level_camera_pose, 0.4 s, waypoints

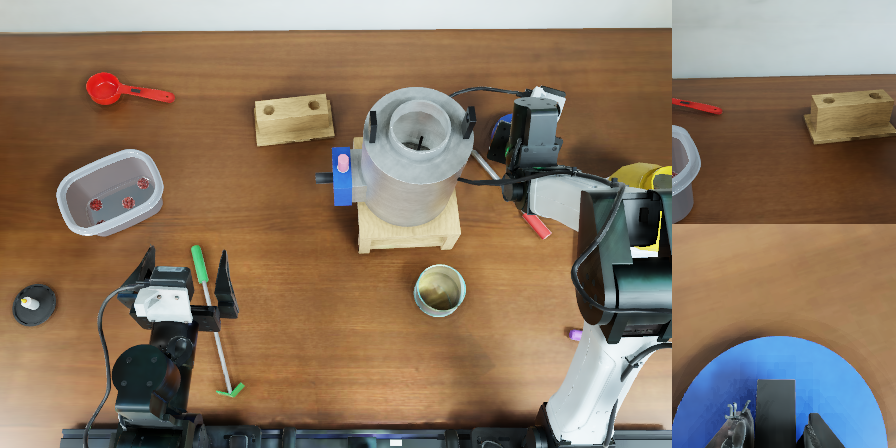R 309 854 481, 24 66 72, 95 1 -32, 13. L -205 715 215, 3 13 99, 100 0 -3, 95. Camera 898, -1 94 35, 100 1 0
R577713370524566572595501468013 L449679304503513599600500497095

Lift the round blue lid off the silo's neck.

R578715370526566571594500465000
